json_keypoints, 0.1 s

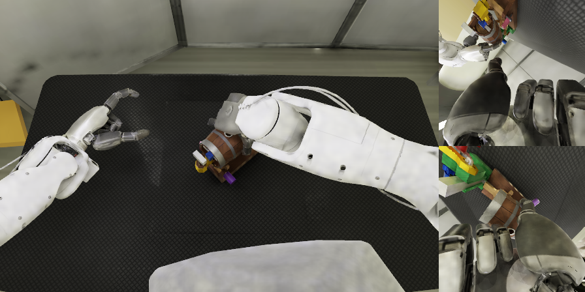R 514 15 125, 17 -19 -97, -74 -67 0, 82, tips -53 -51 202, -51 -148 201, -18 -77 99, 1 -78 93, 19 -85 82. L 545 252 149, 29 -82 -50, 95 32 2, 93, tips -63 48 198, -64 156 197, -21 74 101, -1 77 95, 18 83 84. Camera 176 52 786, 42 0 -91, 1 -100 0
{"right": {"points": [494.1, 37.3, 241.1, 552.4, 48.9, 125.1, 476.6, -19.4, 125.0], "thumb": [-53.3, -51.3, 201.7], "index": [-50.9, -147.8, 201.0], "middle": [-18.5, -76.9, 99.2], "ring": [1.3, -78.3, 93.2], "little": [19.1, -84.8, 82.0]}, "left": {"points": [510.4, 350.0, 208.3, 598.7, 270.1, 150.1, 492.2, 233.7, 147.4], "thumb": [-62.6, 48.3, 198.4], "index": [-64.3, 156.0, 197.4], "middle": [-21.0, 74.2, 101.4], "ring": [-1.0, 76.8, 94.7], "little": [17.6, 82.9, 83.7]}}

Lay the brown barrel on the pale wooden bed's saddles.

{"right": {"points": [493.9, 37.2, 237.1, 536.5, 34.7, 121.0, 492.3, -5.2, 120.9], "thumb": [-53.4, -51.1, 201.7], "index": [-51.2, -148.5, 200.9]}, "left": {"points": [510.3, 349.9, 208.3, 599.9, 270.6, 150.0, 490.8, 233.1, 147.4], "thumb": [-62.5, 48.5, 198.5], "index": [-64.2, 155.7, 197.5], "little": [17.5, 83.1, 83.5]}}
